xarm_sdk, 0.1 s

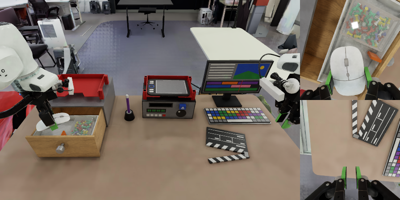R 373 -408 202, 0 1 -100, 99 13 0, 22. L 453 363 133, 3 -5 -100, -87 -50 0, 60. Camera -9 15 598, 78 -1 -62, -1 -100 0
right.set_servo_cartesian([373.4, -407.9, 202.2, 179.9, -0.4, 97.7])
right.set_gripper_position(213)
left.set_servo_cartesian([452.6, 363.3, 133.0, -179.9, -3.5, -60.2])
left.set_gripper_position(584)

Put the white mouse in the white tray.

right.set_gripper_position(216)
left.set_servo_cartesian([453.0, 362.2, 128.8, -179.8, -3.8, -60.2])
left.set_gripper_position(199)
